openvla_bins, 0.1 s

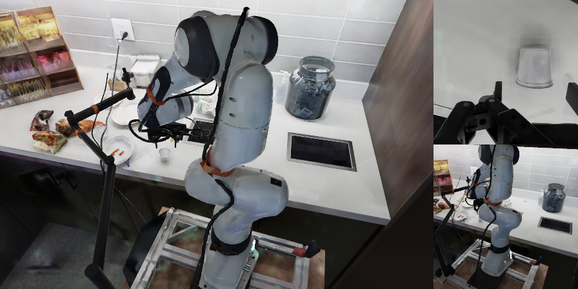R -213 6 1144, -11 71 70, -98 3 -19, 72. Camera 877, 0 -71 -71

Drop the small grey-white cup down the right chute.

128 130 130 128 128 128 210
